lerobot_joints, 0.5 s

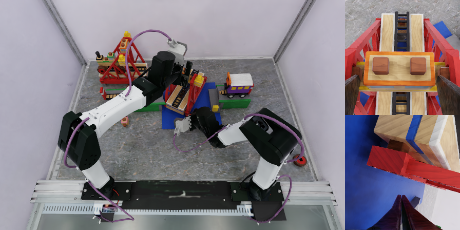R joints 40 105 35 41 9 -75, 366 -76 45, 76 44 -49, 50 9 86, 0. L joints -39 100 84 -5 -11 -4, 434 -2 247, 83 -42 -36, -45 -89 -1, 71. Camera -110 4 850, 49 3 -87, 1 -100 -3
{"right_j1.pos": 39.6, "right_j2.pos": 105.0, "right_j3.pos": 34.6, "right_j4.pos": 40.6, "right_j5.pos": 9.0, "right_j6.pos": -75.2, "right_grip.pos": 0, "left_j1.pos": -38.5, "left_j2.pos": 99.9, "left_j3.pos": 84.3, "left_j4.pos": -5.5, "left_j5.pos": -11.3, "left_j6.pos": -4.0, "left_grip.pos": 82}

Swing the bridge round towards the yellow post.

{"right_j1.pos": 40.9, "right_j2.pos": 106.7, "right_j3.pos": 36.7, "right_j4.pos": 39.1, "right_j5.pos": 10.4, "right_j6.pos": -74.0, "right_grip.pos": 0, "left_j1.pos": -38.2, "left_j2.pos": 102.5, "left_j3.pos": 84.5, "left_j4.pos": -1.7, "left_j5.pos": -10.7, "left_j6.pos": -3.7, "left_grip.pos": 83}
